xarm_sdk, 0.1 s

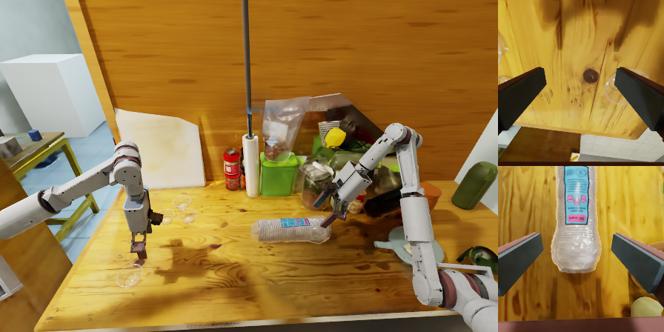R 631 -231 89, 0 45 -89, 100 2 0, 77. L 559 283 58, 4 12 -99, -99 -14 -6, 77. Base. Camera 109 0 623, 83 -2 -55, -3 -100 0
right.set_servo_cartesian([631.3, -231.1, 88.9, 179.8, -27.1, 91.0])
right.set_gripper_position(834)
left.set_servo_cartesian([559.2, 282.5, 58.4, -176.7, 6.5, -81.6])
left.set_gripper_position(833)
base.move(0.0, 0.0, 0.0)

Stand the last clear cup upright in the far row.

right.set_servo_cartesian([631.3, -231.1, 88.9, 179.8, -27.1, 90.9])
right.set_gripper_position(850)
left.set_servo_cartesian([511.6, 292.6, 54.5, -178.3, 8.7, -91.2])
left.set_gripper_position(849)
